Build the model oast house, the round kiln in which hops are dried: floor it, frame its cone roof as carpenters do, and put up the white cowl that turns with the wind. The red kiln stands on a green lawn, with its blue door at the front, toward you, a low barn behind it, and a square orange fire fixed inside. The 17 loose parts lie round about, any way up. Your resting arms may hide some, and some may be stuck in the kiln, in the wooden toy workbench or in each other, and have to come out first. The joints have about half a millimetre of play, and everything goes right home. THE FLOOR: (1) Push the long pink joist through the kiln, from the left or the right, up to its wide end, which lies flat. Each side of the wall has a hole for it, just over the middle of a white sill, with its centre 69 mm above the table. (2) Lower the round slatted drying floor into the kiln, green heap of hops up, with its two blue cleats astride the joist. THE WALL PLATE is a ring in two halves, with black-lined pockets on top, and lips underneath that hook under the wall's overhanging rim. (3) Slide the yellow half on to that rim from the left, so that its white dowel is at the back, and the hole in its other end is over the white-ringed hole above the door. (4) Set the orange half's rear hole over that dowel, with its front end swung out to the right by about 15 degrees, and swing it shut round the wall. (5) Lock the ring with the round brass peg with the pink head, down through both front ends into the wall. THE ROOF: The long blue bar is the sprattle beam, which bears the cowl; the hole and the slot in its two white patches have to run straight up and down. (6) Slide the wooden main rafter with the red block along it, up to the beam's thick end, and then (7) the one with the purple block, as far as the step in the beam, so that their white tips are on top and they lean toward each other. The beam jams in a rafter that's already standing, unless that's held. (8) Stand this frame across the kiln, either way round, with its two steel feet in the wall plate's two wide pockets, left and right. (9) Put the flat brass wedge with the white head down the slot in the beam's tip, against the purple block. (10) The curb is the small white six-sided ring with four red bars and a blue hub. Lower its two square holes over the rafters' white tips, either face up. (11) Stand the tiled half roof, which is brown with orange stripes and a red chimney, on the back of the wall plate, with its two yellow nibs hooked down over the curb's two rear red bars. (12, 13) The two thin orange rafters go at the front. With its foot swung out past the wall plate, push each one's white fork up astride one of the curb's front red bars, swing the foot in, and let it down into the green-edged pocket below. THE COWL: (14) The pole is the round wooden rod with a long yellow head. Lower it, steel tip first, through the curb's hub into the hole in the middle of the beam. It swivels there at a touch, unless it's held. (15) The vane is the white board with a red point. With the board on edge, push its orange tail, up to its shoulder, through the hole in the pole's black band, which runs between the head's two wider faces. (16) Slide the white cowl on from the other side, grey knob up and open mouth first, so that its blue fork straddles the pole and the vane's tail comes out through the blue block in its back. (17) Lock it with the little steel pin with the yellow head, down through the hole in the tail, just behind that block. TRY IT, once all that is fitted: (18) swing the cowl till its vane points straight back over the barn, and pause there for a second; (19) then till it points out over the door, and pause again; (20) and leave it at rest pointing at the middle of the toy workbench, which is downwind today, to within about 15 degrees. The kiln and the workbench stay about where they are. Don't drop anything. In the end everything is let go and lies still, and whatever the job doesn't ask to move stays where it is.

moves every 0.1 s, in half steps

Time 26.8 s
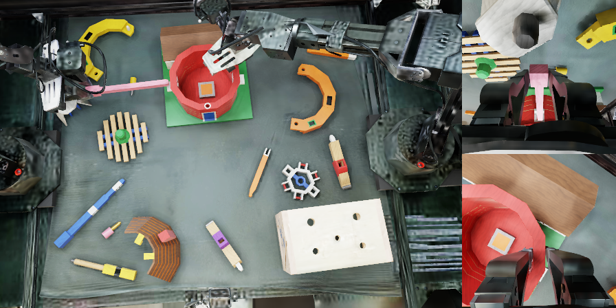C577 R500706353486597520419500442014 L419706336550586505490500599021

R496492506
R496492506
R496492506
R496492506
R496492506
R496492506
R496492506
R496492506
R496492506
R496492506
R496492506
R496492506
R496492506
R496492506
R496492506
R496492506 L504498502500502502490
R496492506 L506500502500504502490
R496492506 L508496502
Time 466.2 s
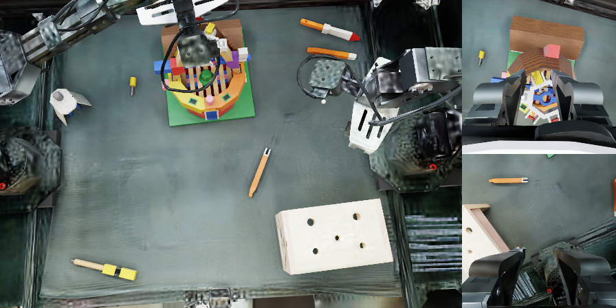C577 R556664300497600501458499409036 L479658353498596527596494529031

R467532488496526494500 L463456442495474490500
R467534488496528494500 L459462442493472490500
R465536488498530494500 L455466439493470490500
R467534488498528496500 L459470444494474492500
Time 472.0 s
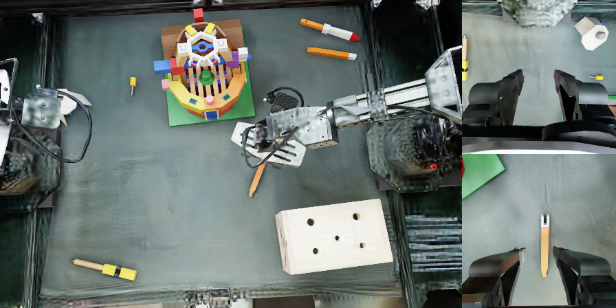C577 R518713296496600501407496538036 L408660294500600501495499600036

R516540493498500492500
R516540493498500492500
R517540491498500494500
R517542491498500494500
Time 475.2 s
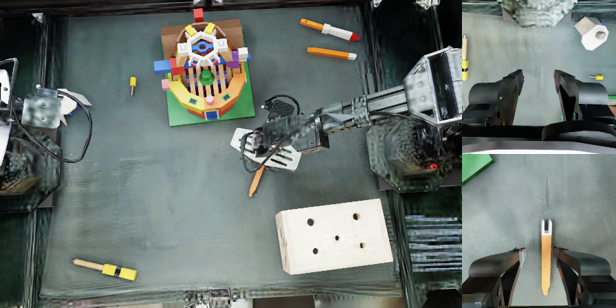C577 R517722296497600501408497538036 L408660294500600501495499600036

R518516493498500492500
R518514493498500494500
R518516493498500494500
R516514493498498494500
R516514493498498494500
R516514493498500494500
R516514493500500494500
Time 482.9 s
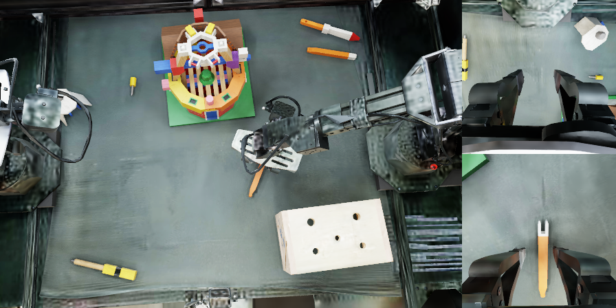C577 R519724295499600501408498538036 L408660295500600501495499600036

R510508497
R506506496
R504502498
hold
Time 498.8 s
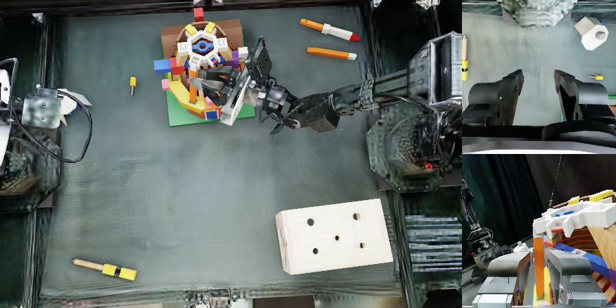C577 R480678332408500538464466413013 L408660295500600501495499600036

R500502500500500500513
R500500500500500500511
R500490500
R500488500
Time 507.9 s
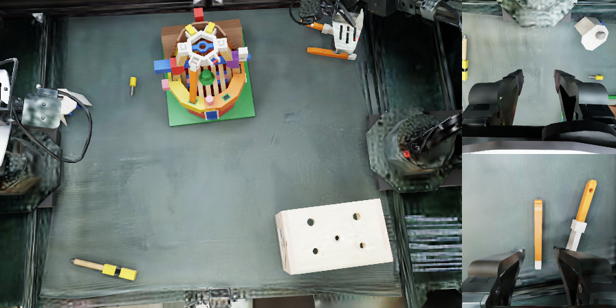C577 R567714369499600501483501401037 L408660295500600501495499600036

R500532496
R500528496
R500528496
R500528496
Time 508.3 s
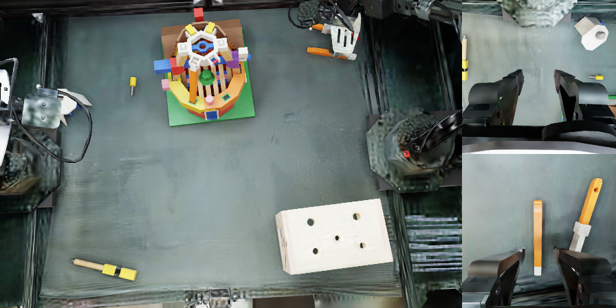C577 R567718369499600501483501401037 L408660295500600501495499600036

R500528496
R500520496
R500518494
R500518494
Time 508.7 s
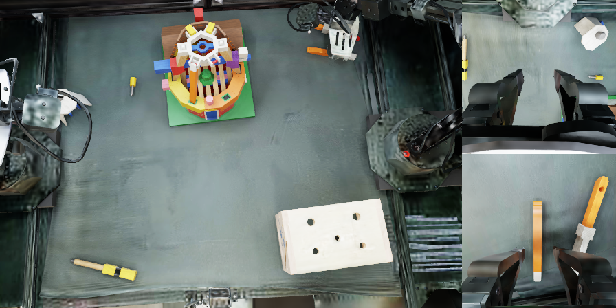C577 R567721369499600501483501401037 L408660295500600501495499600036

R502520494
R500522494
R500520496
R500514494
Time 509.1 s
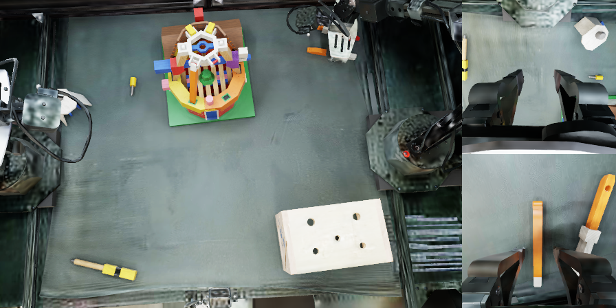C577 R567724369499600501483500401037 L408660295500600501495499600036

R500508494
R500506494
R500506494
R500504494
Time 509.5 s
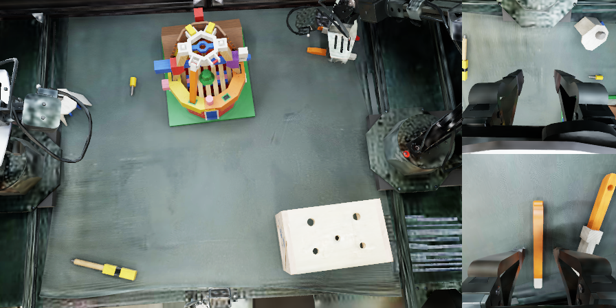C577 R567724369499600500483500401037 L408660295500600501495499600036

R500504496
hold
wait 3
R500502498500500498463
R500500498500500500463
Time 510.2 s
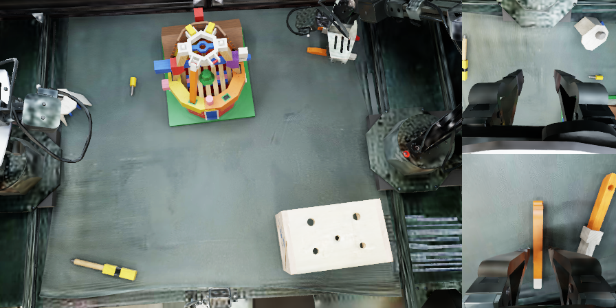C577 R567724369499600500484500401024 L408660295500600501495499600036

R500502496500500500476
R500500496498500500490
R500500498498500500490
R498500498500500500490
R500502496
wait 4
R500482496
R500464496
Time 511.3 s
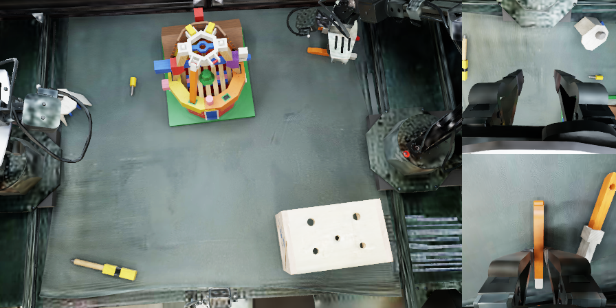C577 R568724368500600500484500401011 L408660295500600501495499600036

R500442498
R496426504
R496420492506490496490
R499418478510478493490
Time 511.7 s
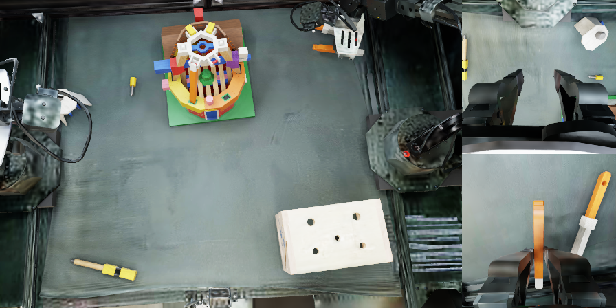C577 R569714366502600499487499401011 L408660295500600501495499600036

R504426464515466489490
R509438456515462487490
R515448457517460485490
R516452463519460485490
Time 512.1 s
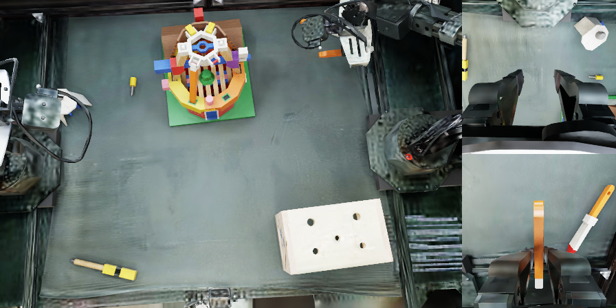C577 R570704359510599509509508401011 L408660295500600501495499600036

R516454469521460485490
R516456475521460485490
R511456481523460487490
R507458486523460487490
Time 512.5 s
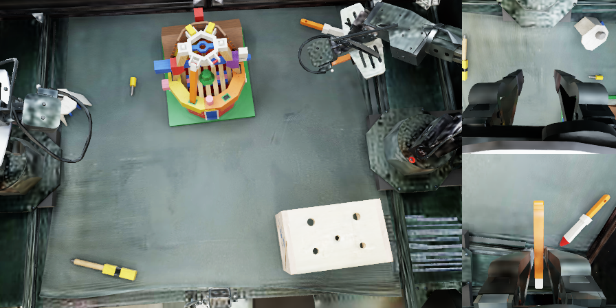C577 R573697354514596524534518408011 L408660295500600501495499600036

R503460490525460489490
R498462494527462490490
R494462500527462490490
R490462501527462490490
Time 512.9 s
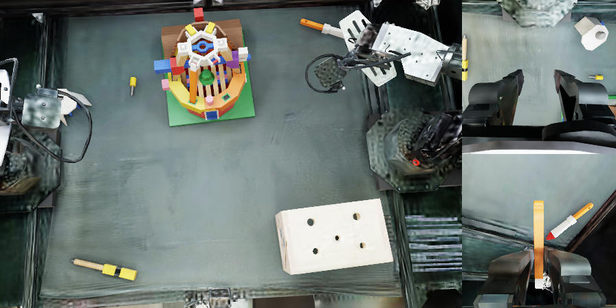C577 R572691352512591541555528421011 L408660295500600501495499600036

R484462503527462492490
R476462505527462492490
R468462504527460492490
R464464506527460492490
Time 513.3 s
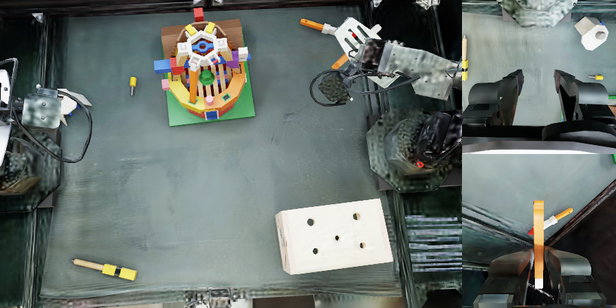C577 R568685352505583556573535441011 L408660295500600501495499600036

R456462503526460494490
R452462503526462494490
R442464499526460494490
R438466496526460494490
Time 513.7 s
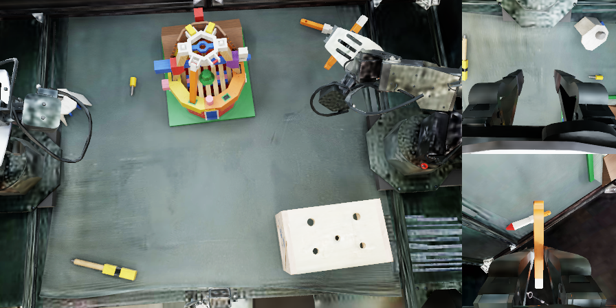C577 R560679352493574567585539466011 L408660295500600501495499600036

R430468492527460492490
R422470489525460489490
R415472485525460489490
R409470481525462491490
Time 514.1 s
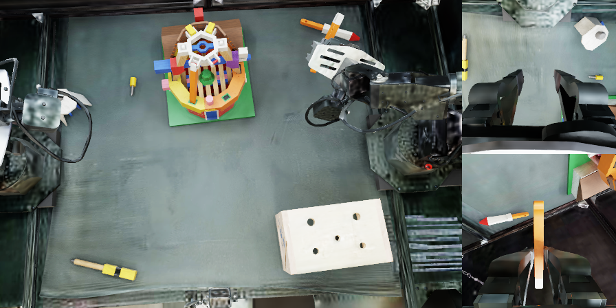C577 R548676349481565573593536492011 L408660295500600501495499600036

R435476486516474495490
R435482480516474495490
R425484478518472493490
R429484476516474495490
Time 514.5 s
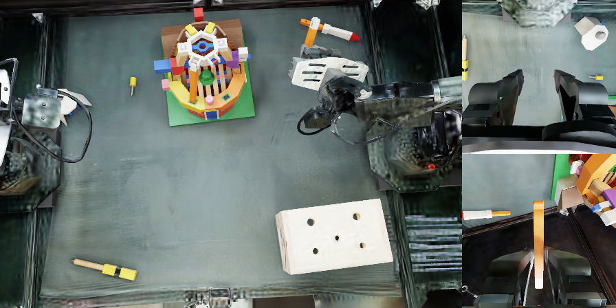C577 R538675346473560575595531510011 L408660295500600501495499600036

R428488472514474495490
R424490467516472493490
R428492468514474493490
R426498462514474493490
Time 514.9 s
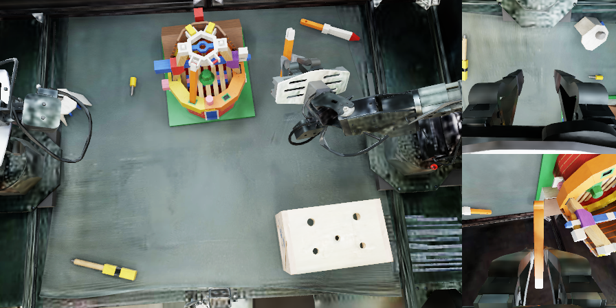C577 R527676340465556575594524526011 L408660295500600501495499600036

R424502461517474491490
R426504460517474491490
R426510456515474491490
R427516454515474491490
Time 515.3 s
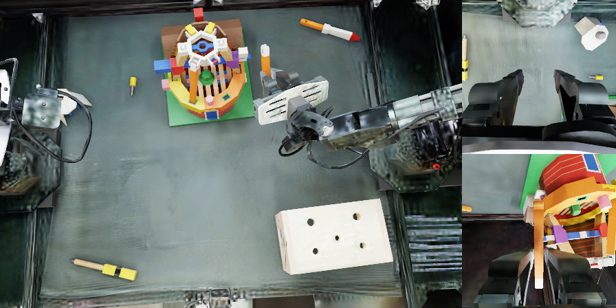C577 R517680334458554573590514541011 L408660295500600501495499600036

R427516452515474491490
R431520452515474491490
R436520458513476491490
R444518463512480493490
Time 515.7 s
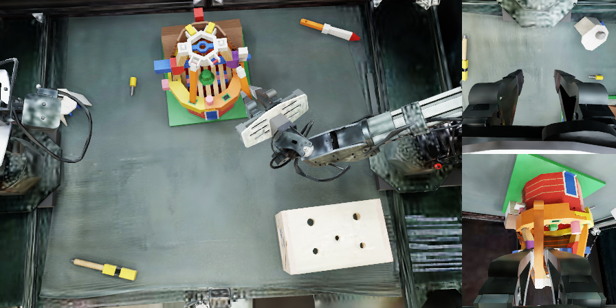C577 R508685327453553571585505553011 L408660295500600501495499600036

R456508471510486497490
R460498492506490498490
R465490508504494502490
R467486516
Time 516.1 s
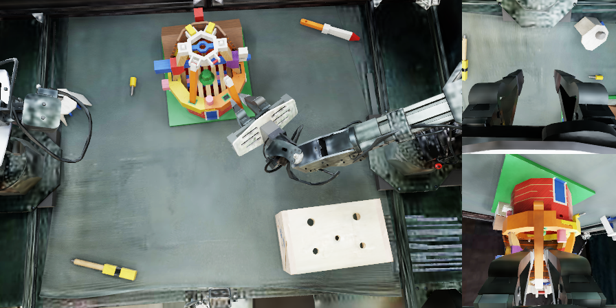C577 R502688324449552569581500559011 L408660295500600501495499600036

R477486515
R479484513
R479484515
R479484519
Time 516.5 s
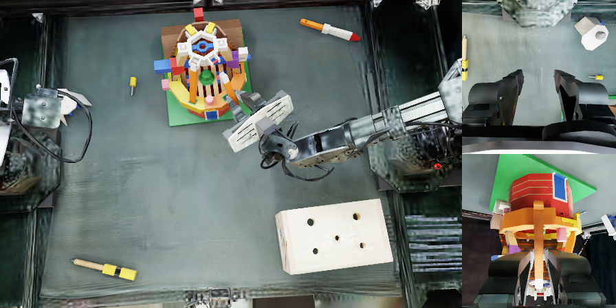C577 R500688326449552569581500559011 L408660295500600501495499600036

R479482519
R479482517
R481482513
R485484509
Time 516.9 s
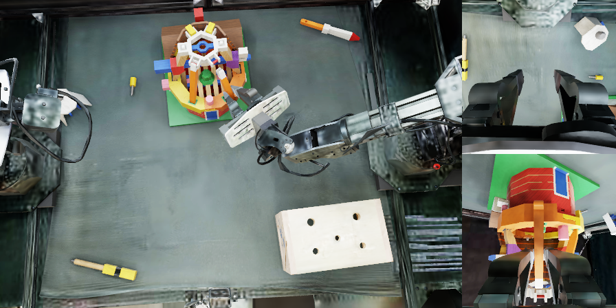C577 R498688328449552569581500559011 L408660295500600501495499600036

R490484507
R490484505
R490484505
R490484505
R490484503
R490484505
R494488504
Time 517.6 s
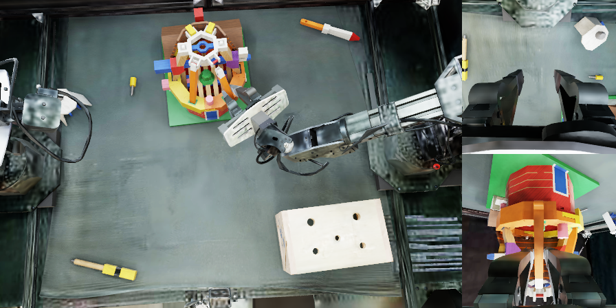C577 R498687328449551569580501559011 L408660295500600501495499600036

R494488504
R494488504
R494488504
R496490504
R496490504
R496492504
R496492504
R496492502
R496494502
R496494502
R498494502
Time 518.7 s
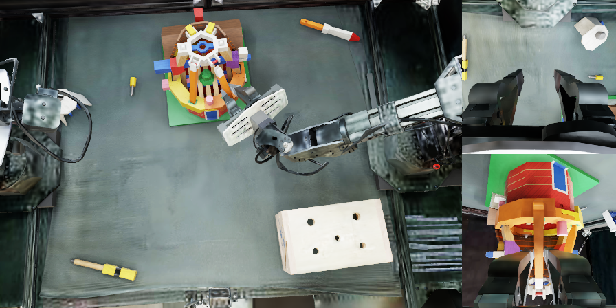C577 R497686329449551569580501559011 L408660295500600501495499600036

R498496502
R498496502
R498496502
R498496502
R498496502
R498496502
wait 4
R500496502
R498494504498500498490
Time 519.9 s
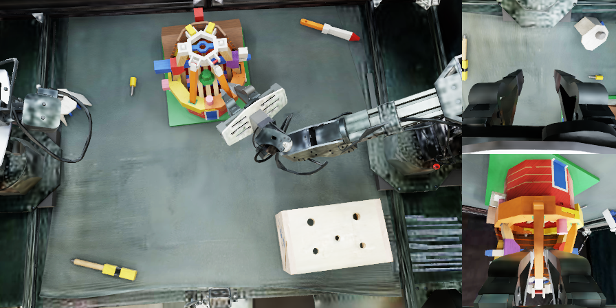C577 R497686329449551569580500559011 L408660295500600501495499600036

R498494504
R500494502
R500494500
R500494498
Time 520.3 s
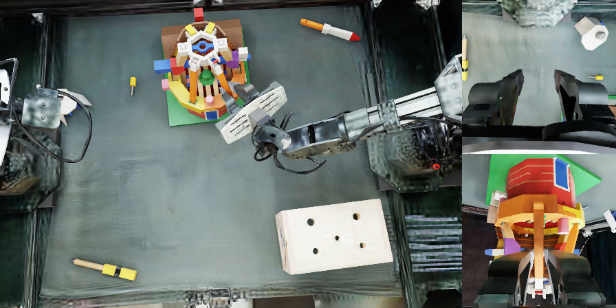C577 R497686330449551569581500559011 L408660295500600501495499600036

R498492500
R498488502
R498486504500500504490
R498486506
R496484504
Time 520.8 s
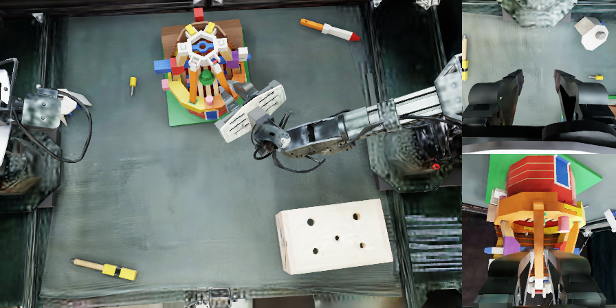C577 R496685330449551569581499559011 L408660295500600501495499600036

R496482504
R496480504
R496480504500500504490
R498482504
